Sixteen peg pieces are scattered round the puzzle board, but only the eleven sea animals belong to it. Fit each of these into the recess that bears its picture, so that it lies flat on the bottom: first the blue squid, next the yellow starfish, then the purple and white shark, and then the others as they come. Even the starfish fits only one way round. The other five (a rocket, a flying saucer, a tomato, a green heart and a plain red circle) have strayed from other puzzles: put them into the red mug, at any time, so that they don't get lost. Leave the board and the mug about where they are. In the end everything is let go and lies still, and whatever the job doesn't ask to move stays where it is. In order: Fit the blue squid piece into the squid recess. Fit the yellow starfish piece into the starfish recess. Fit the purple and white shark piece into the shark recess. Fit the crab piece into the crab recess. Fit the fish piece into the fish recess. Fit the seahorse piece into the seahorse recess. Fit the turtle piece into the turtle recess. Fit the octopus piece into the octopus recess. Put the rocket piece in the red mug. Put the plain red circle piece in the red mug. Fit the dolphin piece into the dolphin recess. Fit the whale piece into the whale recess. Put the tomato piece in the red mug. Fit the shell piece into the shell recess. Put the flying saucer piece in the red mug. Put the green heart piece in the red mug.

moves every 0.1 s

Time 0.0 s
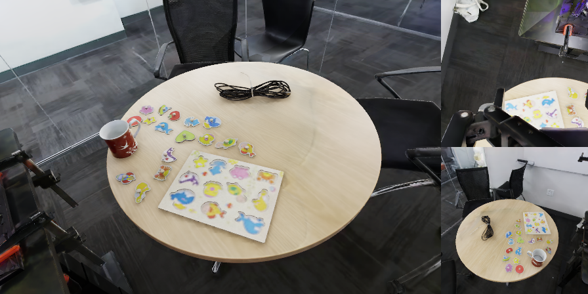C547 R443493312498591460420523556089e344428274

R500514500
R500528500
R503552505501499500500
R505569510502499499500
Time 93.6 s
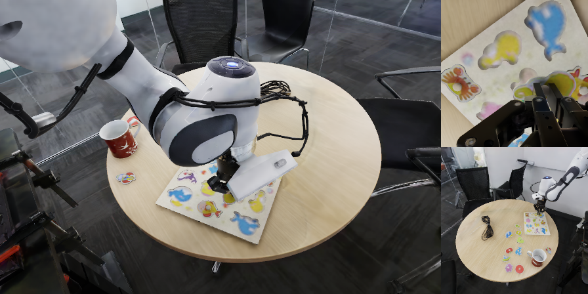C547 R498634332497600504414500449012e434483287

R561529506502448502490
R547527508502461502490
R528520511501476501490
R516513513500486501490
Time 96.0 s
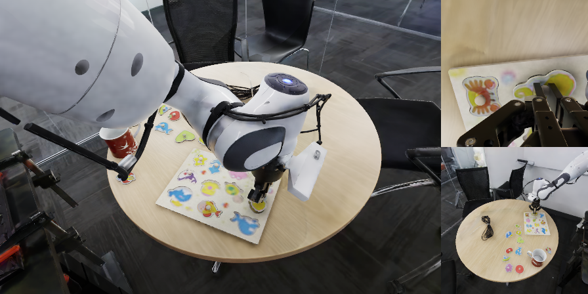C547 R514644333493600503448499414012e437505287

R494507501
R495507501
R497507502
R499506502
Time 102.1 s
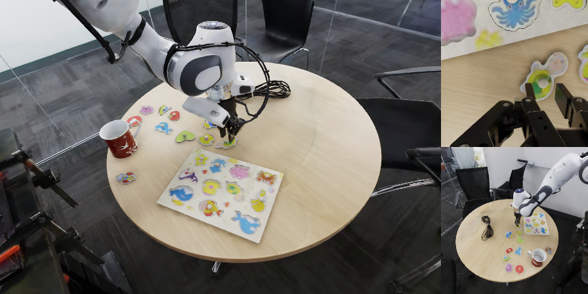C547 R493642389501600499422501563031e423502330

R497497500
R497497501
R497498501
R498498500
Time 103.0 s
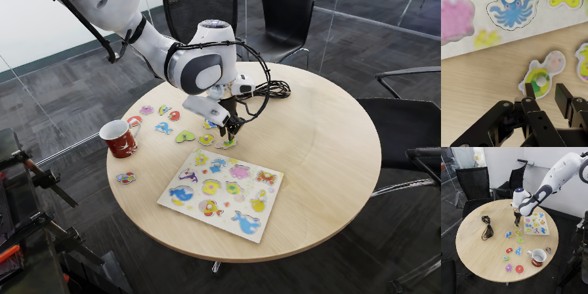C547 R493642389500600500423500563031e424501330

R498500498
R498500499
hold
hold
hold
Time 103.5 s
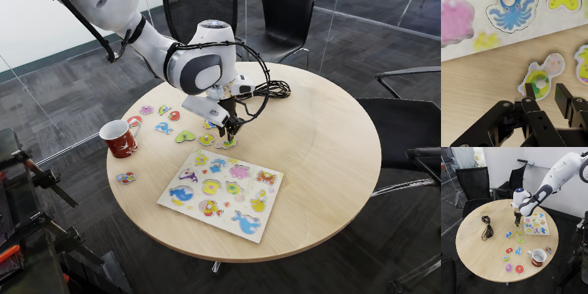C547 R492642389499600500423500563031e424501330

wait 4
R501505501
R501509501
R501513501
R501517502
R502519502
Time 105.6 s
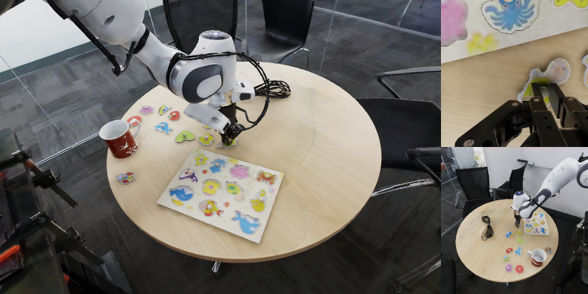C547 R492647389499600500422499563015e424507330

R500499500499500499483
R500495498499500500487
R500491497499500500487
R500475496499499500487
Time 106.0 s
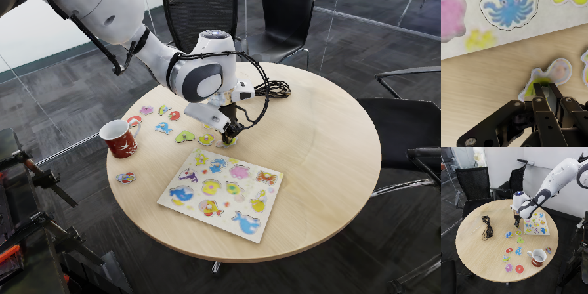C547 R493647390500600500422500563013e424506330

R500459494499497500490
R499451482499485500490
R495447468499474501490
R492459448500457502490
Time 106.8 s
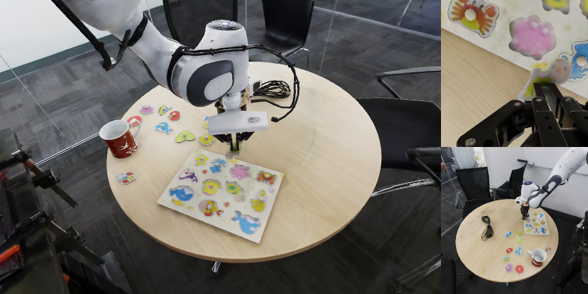C547 R499636368500600501401500488013e431493313

R485504433502429504490
R486507438502431504490
R488510443502434504490
R488511457501448504490
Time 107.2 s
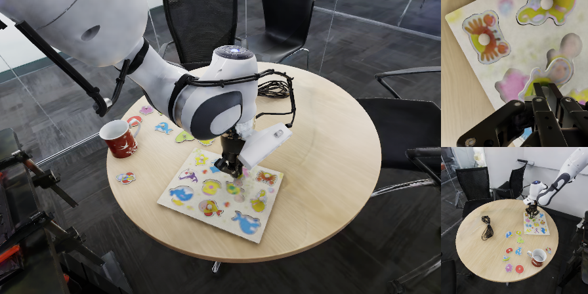C547 R499640348497600500431498428013e435493298

R488512470501461504490
R487507486500476504490
R488502496500486504490
R490497501500493503490
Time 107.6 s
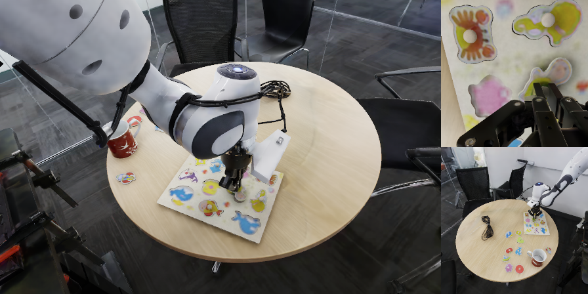C547 R498644342496600500451498413013e436496293

R493494501500496502490
R494494499499497502490
R494494498499498502490
R495495498
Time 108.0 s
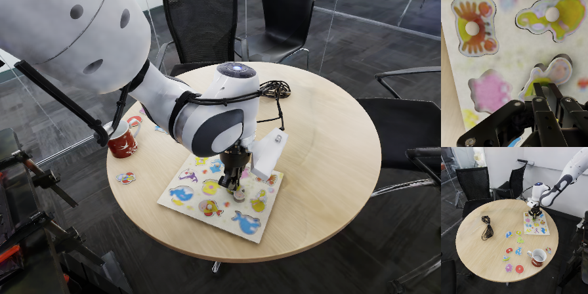C547 R497644343494600500453497412013e436496293

R497495497
R498495497
R498496498
R498497499
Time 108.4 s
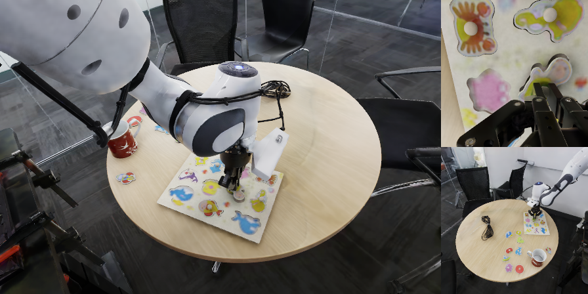C547 R497644342494600500453497412013e436496292

R497497499
R497498499
R497499499
R497499499
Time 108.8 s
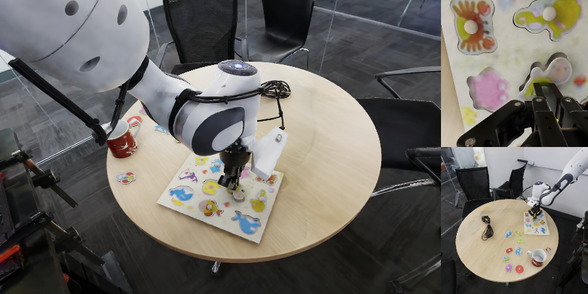C547 R497643342494600500453497412013e436495292

R498500499
hold
hold
hold
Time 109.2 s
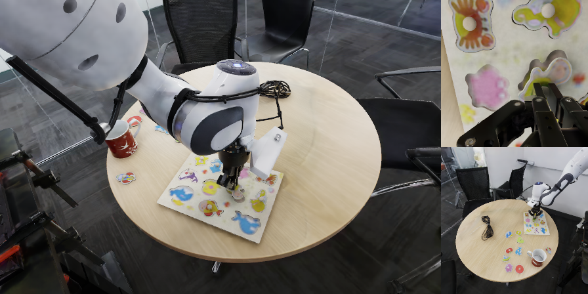C547 R496643342493600499454496411013e436495292

hold
R501503499
R501506498
R501508499
R501510500
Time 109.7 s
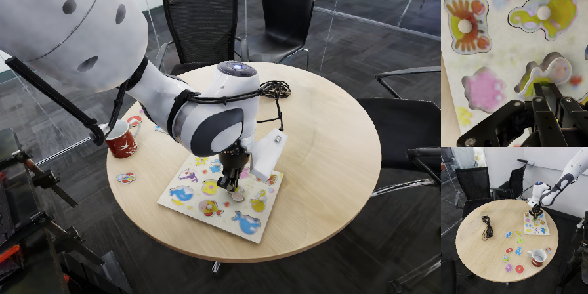C547 R496643341493600499454496412013e436495292

R501511502
R502512504
R502513505
R503514505
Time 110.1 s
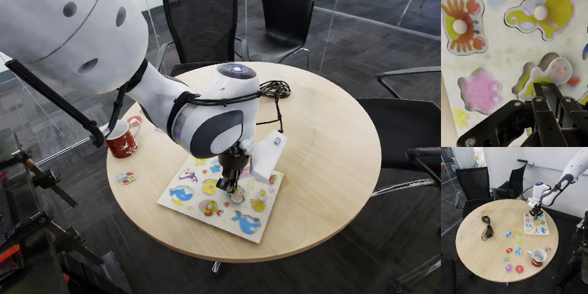C547 R495644340493600498453495412013e436495292

R504513505
R505512505
R507510506
R508510506
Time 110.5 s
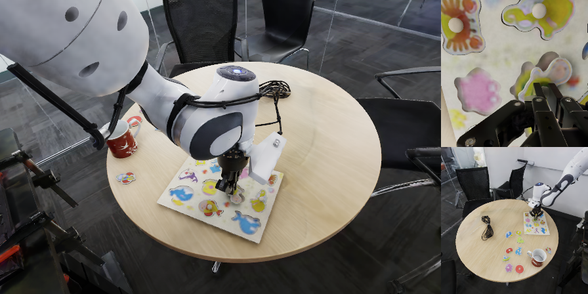C547 R495645340492600498453495412013e436495292

R509509506
R508507505
R507505505
R506504504
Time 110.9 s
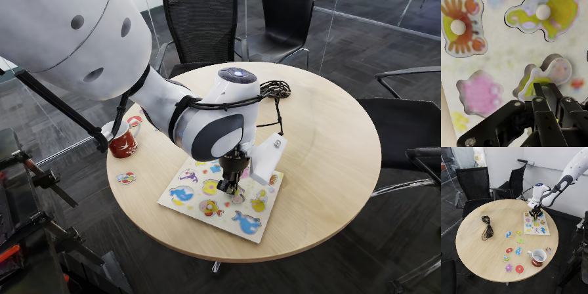C547 R496646341493600499453496412013e436497292

R505504504500499497490
R503504503500499496490
R501504502500499496490
R498503501500500496490
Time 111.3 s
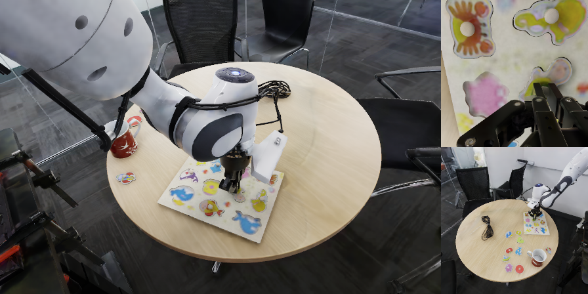C547 R497646342496600499455497411013e436497293

R496502500
R495501499
R493500498
R493500498
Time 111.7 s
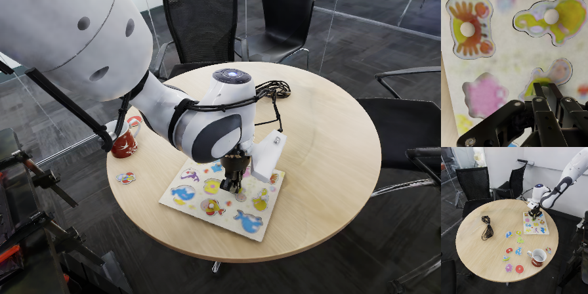C547 R498647342498600500455499411013e436498294

R492500498
R492500497
R492500497
R492500497
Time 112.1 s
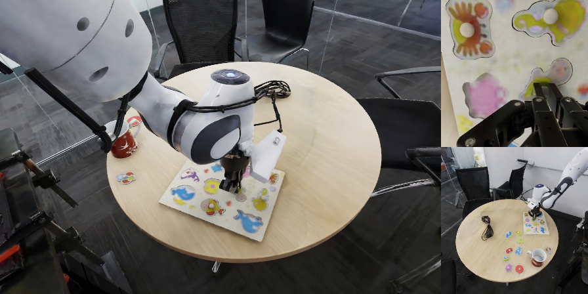C547 R498647343499600500454500411013e436497293

R492500497
R492500497
R492500497
R492500497
R492500497
R492500497
R493500497
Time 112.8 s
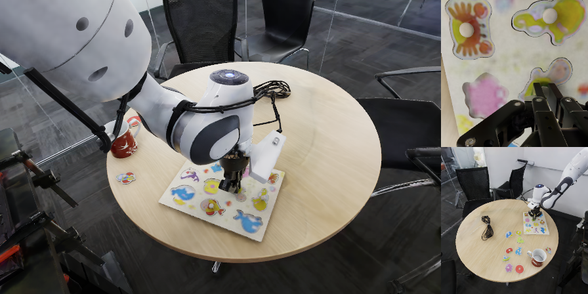C547 R498647342499600500454500411013e436497293

R493500497
R494500498
R496500498
R498500498
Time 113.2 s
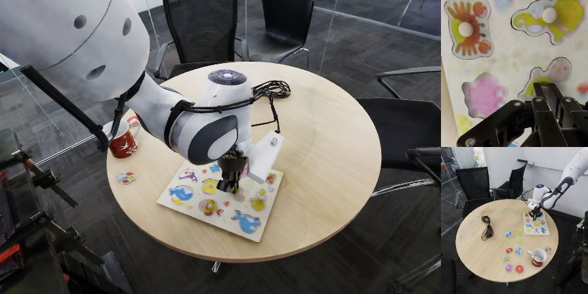C547 R496647342499600500454499411013e436497293

hold
hold
hold
R499500498499500501518
R498499498500500501518
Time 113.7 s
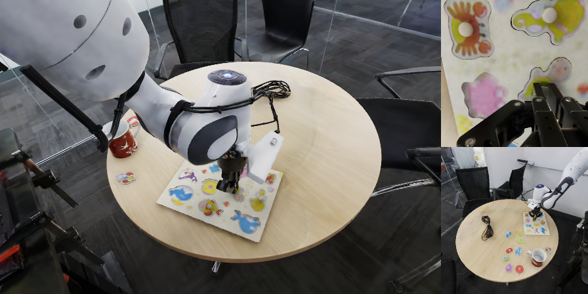C547 R496647342498600500454499411017e436496293

R498496498500500501517
R500491500500500500509
R501483504
R502474504
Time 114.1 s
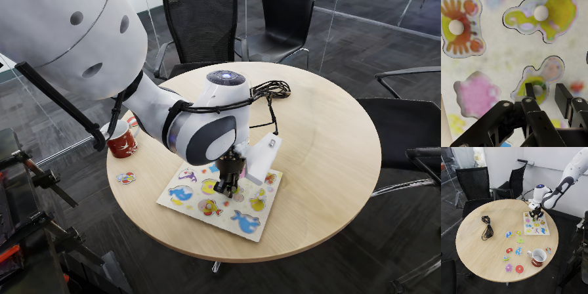C547 R495647341497600498454497411030e436495293

R504467504
R506461504
R505466506
R503474508502502500500
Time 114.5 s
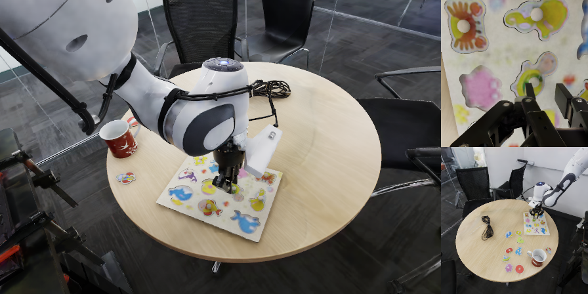C547 R495641341498600497455497411030e435490294

R497481524502507500500
R491487539503511500500
R483489563503517499500
R479489582502521499500
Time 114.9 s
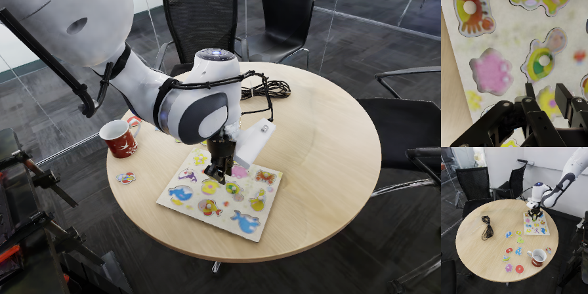C547 R491640347497600498447496415030e434489296

R476490595502524498500
R477492599502526497500
R482497596502526496500
R486502593502526496500
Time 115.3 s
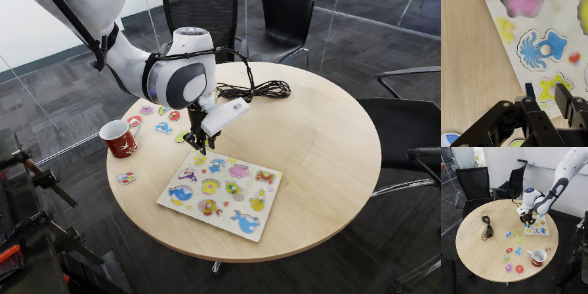C547 R477639376497600498426496433030e430489314

R494507578502522496500
R499511565502519497500
R507511543502513498500
R512508527503508499500
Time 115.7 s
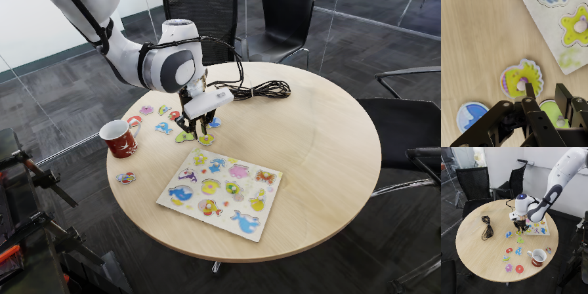C547 R471641392499600497417498445030e425493326

R516504516503505499500
R517501511503503499500
R515499512503502499500
R513498513503502500500
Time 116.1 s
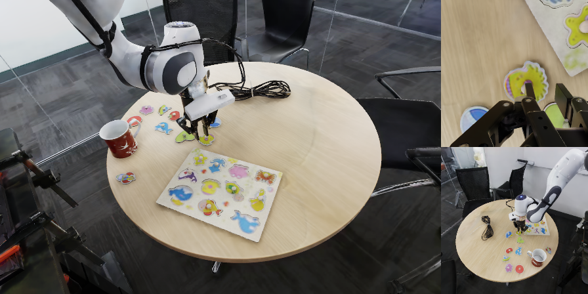C547 R472642393500600497415499447030e425495327

R511498514503502500500
R509499513
R505500510
R502500506
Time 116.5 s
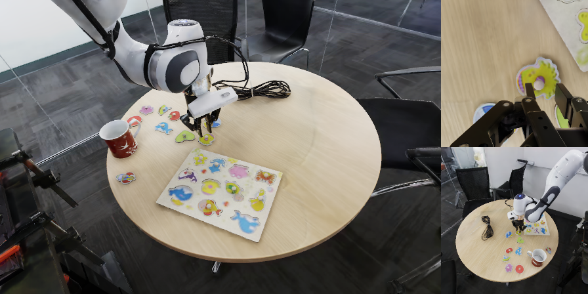C547 R475642395501600499414500449030e425496327

R500500503
hold
hold
R500499498
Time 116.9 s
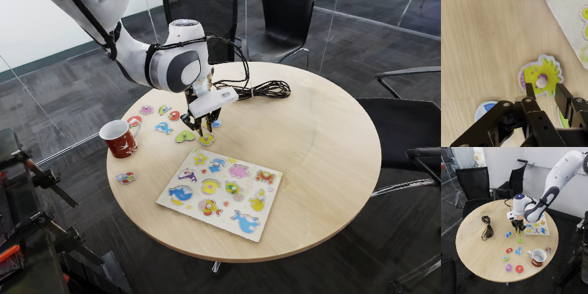C547 R475642396500600500414500449030e425497327

R500499498
R500499498
hold
hold
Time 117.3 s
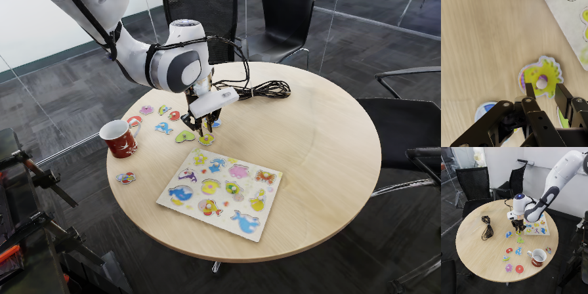C547 R475642396500600500414500449030e425497327

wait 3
R498503500
R498507500
R498511500
R499515500
R501515501
R503513502
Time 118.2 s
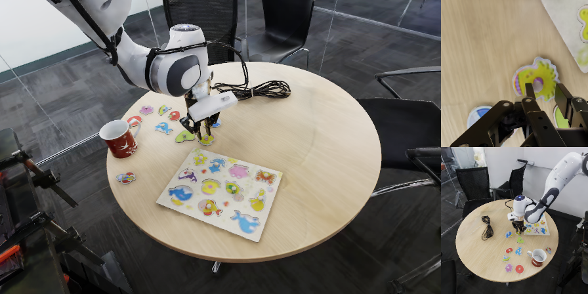C547 R473645395499600499414498449030e425499327

R505510503
R505507503
R506505504
R505504503
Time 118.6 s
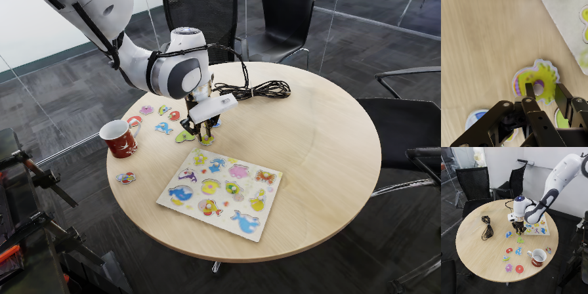C547 R473646395498600499414498449030e425500327

R505504503
R505504503
R504503503
R503503503
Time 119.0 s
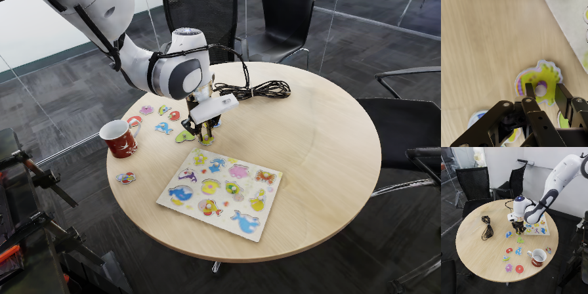C547 R474647396499600500414499449030e425501327

R502502502500499498470
R502501501500499498470
R502500500500500499473
R501500499500500499484
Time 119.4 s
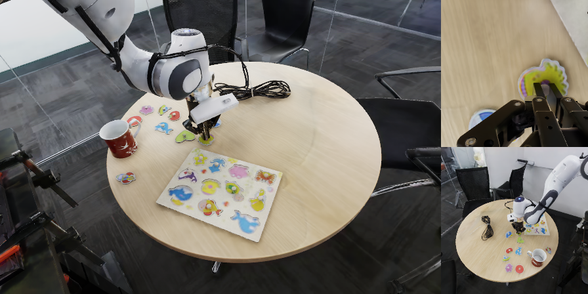C547 R474647396500600500414500448012e425502328

R501496499500500500488
R500492499500500500488
R500478498500501500488
R499464497500503500490
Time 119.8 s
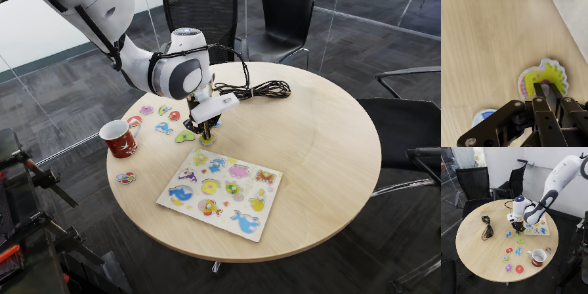C547 R475647397500600500414500448012e425502328

R499459488500515500490
R496459478500527501490
R494469463499545501490
R493479452499557501490
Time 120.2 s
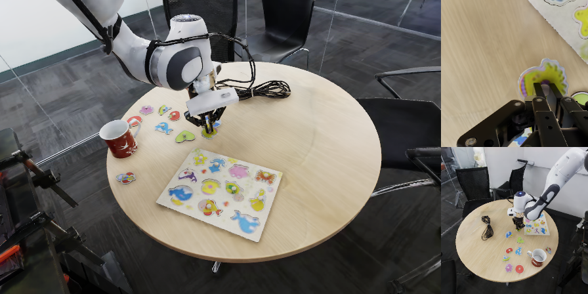C547 R478639395502600501406502467012e425494327

R492486445499566500490
R490489444499570500490
R489488445499572500490
R489487447499572500490
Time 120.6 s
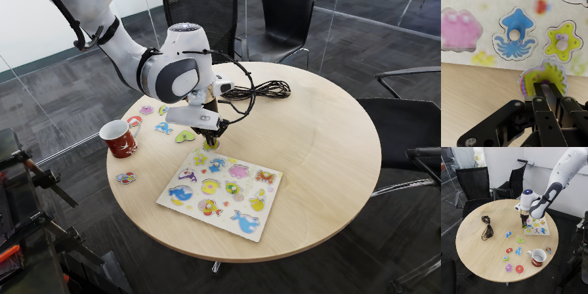C547 R481639379504600500409504541012e422487328

R489486447499573500490
R489486448498573501490
R489489448498573501490
R489491448498574501490
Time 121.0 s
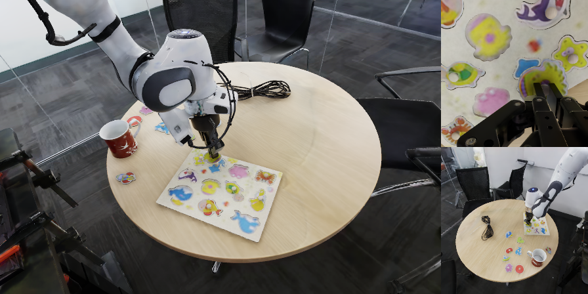C547 R483638365503600496459505591012e420484330

R489496449498574501490
R489501449498573502490
R488505453499567502490
R488509458499561503490
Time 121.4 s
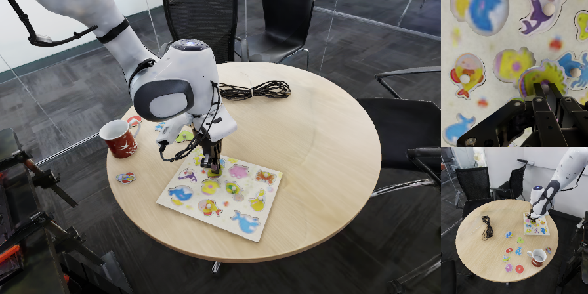C547 R485639352501600495528505596012e418483331

R486512469499545504490
R486514479499531504490
R484511489499518504490
R485508494499511504490
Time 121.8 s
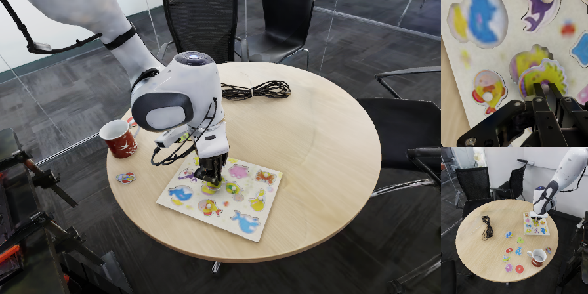C547 R484642346500600494554505584012e419485331

R488505497499507504490
R489503498500506504490
R490502498500505504490
R490502498500504504490
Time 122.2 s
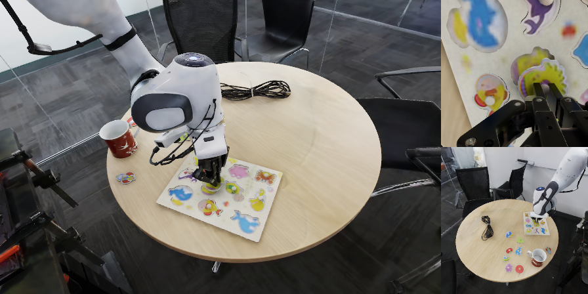C547 R483643346499600494557506582012e419485332

R491502498500503503490
R493501499500502503490
R495500499
R497500500
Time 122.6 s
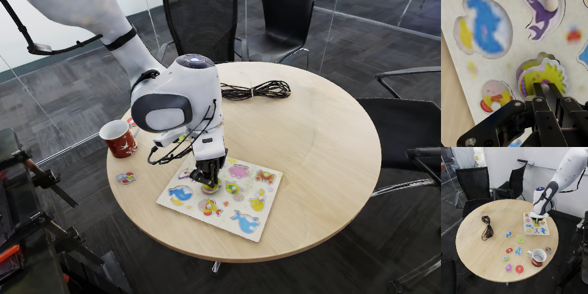C547 R482643345496600493558508581012e419485332

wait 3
R497499499
R494499498501501500490
R494502498
R494504498
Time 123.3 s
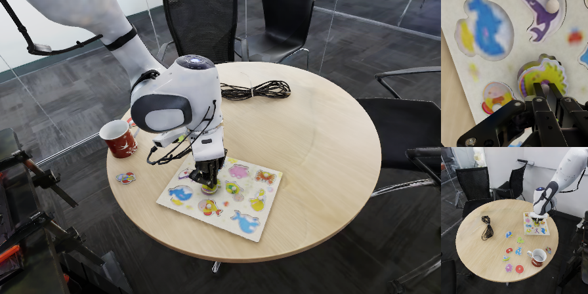C547 R481643345495600494559508580012e419485331

R496506498
R497508498
R498509499
R499509499
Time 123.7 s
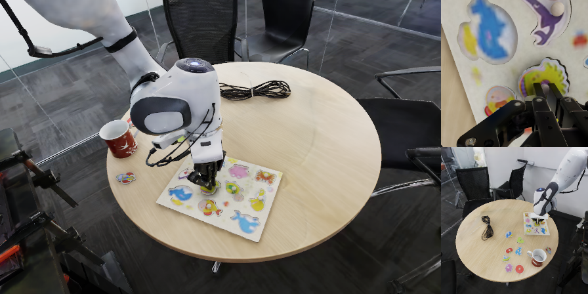C547 R480645344494600494559508580012e419485331

R501509500
R502508501
R504507502
R505505503
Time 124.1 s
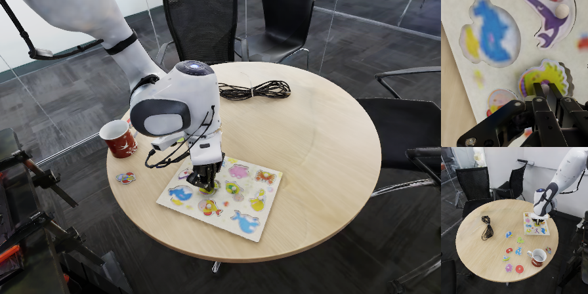C547 R479646344494600493559509580012e419486331

R506505503
R506505503
R506505503
R505504503
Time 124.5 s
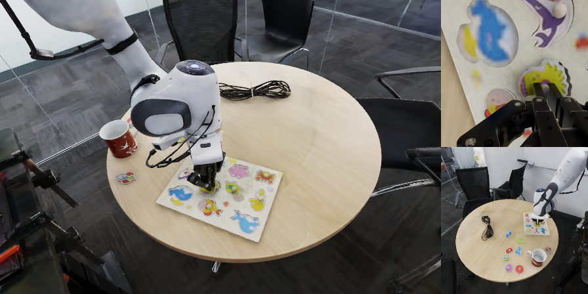C547 R479646345494600493559509580012e420486331

R505504502
R504504502501500497490
R504504501502500497490
R503505501503500496490
R501504499504500497490
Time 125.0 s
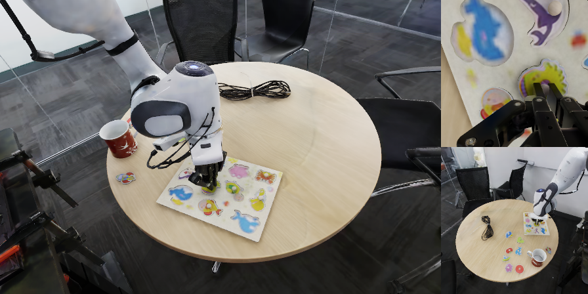C547 R481646345496600495560506580012e420487331

R498503497504499497490
R497501497502498498490
R495501496
R494500496
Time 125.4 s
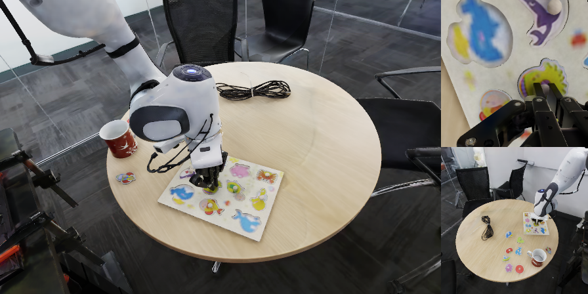C547 R481647346498600498561503579012e421487329

R494500496
R494500496
R494500496
R494500496
